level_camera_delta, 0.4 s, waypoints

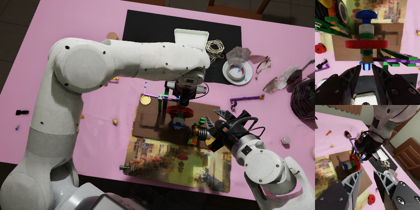R 179 654 185, -30 65 70, 66 -39 64, 27. L 101 786 309, -1 100 0, -98 -1 18, 27. Camera 960, 0 95 33, 100 0 0

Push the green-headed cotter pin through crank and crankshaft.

R500500500500500500499 L472358466498524503499
